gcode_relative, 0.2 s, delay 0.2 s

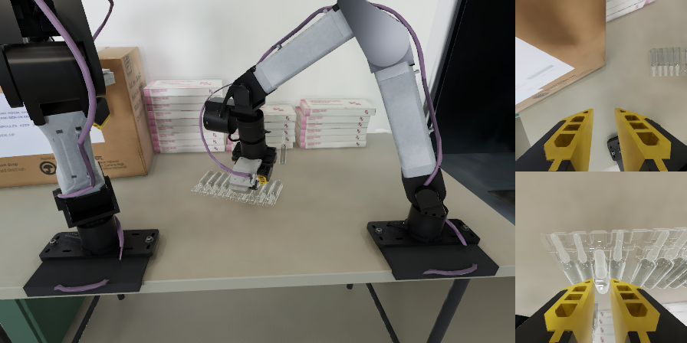R 197 7 40, 26 -10 -96, 34 94 0, 18. L 192 362 193, 41 -14 -90, -33 -95 0, 28. Camera -454 42 411, 88 -5 -47, -5 -100 0

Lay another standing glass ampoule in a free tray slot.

T1 G91 G1 X5.3 Y-2.0 Z-0.4 A0.0 B0.0 C0.0 S2.9
T2 G91 G1 X0.0 Y0.0 Z0.0 A0.0 B0.0 C0.0 S28.6
